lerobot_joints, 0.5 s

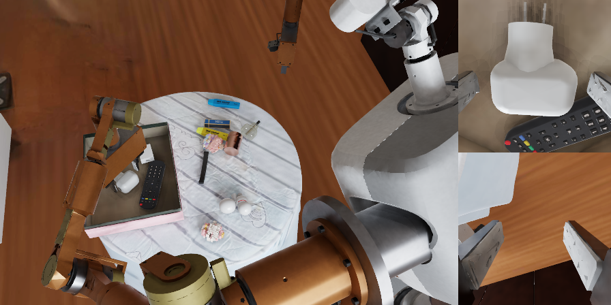R joints 47 54 -32 -84 99 62 24, 501 -296 103, 1 -1 -100, 62 -78 1, 41. L joints 0 69 -46 -81 -47 105 -67, 528 272 41, 0 0 -100, 20 -98 0, 74. Camera -84 460 1005, 42 -38 -83, -67 -74 0
{"right_j1.pos": 47.0, "right_j2.pos": 54.3, "right_j3.pos": -31.7, "right_j4.pos": -83.8, "right_j5.pos": 98.9, "right_j6.pos": 61.6, "right_j7.pos": 23.8, "right_grip.pos": 49, "left_j1.pos": -0.4, "left_j2.pos": 69.4, "left_j3.pos": -46.0, "left_j4.pos": -81.0, "left_j5.pos": -46.9, "left_j6.pos": 105.4, "left_j7.pos": -66.8, "left_grip.pos": 88}

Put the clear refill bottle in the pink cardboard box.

{"right_j1.pos": 47.0, "right_j2.pos": 54.3, "right_j3.pos": -31.7, "right_j4.pos": -83.8, "right_j5.pos": 98.9, "right_j6.pos": 61.6, "right_j7.pos": 23.8, "right_grip.pos": 49, "left_j1.pos": -6.4, "left_j2.pos": 71.7, "left_j3.pos": -41.2, "left_j4.pos": -86.8, "left_j5.pos": -52.0, "left_j6.pos": 107.5, "left_j7.pos": -47.1, "left_grip.pos": 76}
